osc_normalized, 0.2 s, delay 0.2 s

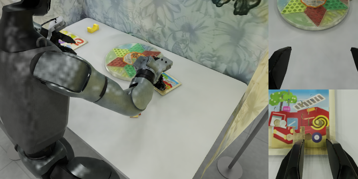R 367 -152 20, 53 -13 -84, -23 -97 1, 28. L 234 187 127, 65 -48 -58, -59 -81 1, 81. Camera -156 -451 579, 55 46 -70, 64 -77 0

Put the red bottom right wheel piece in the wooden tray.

[-0.001, 0.003, -0.014, 0.000, 0.000, 0.000, 0.44, 0.000, 0.000, 0.000, 0.000, 0.000, 0.000, -1.00]
